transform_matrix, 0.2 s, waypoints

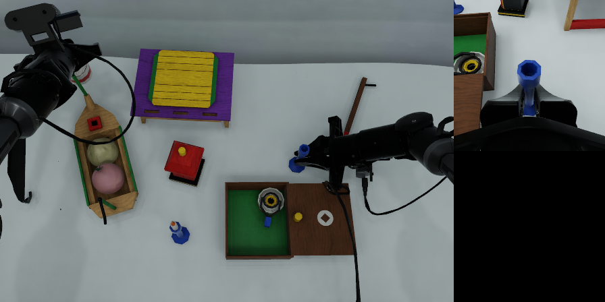R 443 -120 44, 3 76 -64, 100 -5 0, 11. L 591 350 163, 71 28 -65, -37 93 0, 10. Camera 163 18 791, 36 2 -93, 6 -100 0
right matrix: 0.031 0.999 0.034 0.443 0.643 -0.046 0.764 -0.120 0.765 -0.002 -0.644 0.044; gripper: 0.011
left matrix: -0.601 -0.367 0.710 0.591 -0.235 0.930 0.282 0.350 -0.764 0.002 -0.645 0.163; gripper: 0.010

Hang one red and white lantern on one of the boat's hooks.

right matrix: 0.031 0.999 0.034 0.443 0.643 -0.046 0.765 -0.120 0.765 -0.002 -0.644 0.044; gripper: 0.000
left matrix: -0.599 -0.366 0.712 0.585 -0.235 0.930 0.281 0.347 -0.766 0.001 -0.643 0.162; gripper: 0.000
